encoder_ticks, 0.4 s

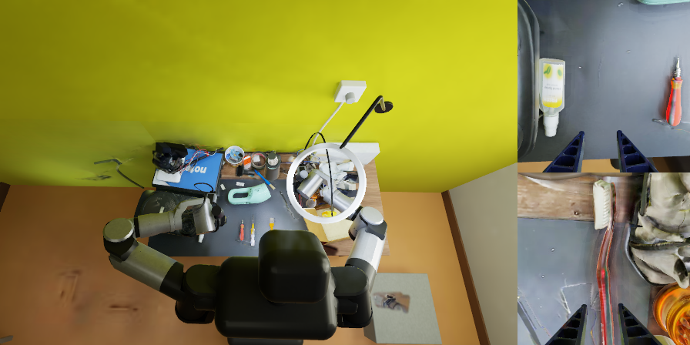R joints -60 -42 62 -79 -56 67 -43, 454 -170 45, 26 3 -96, 9 -100 -1, 28. L joints -63 85 -75 -137 67 69 15, 260 246 151, 14 0 -99, 0 -100 0, 29. Camera 61 57 1308, 36 -1 -93, 2 -100 1
1367,1568,2758,1147,1409,2815,1556,28,1333,3016,1200,488,2806,2829,2220,29

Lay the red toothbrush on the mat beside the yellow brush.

1379,1609,2773,1225,1423,2772,1531,23,1333,3016,1200,488,2806,2829,2220,29
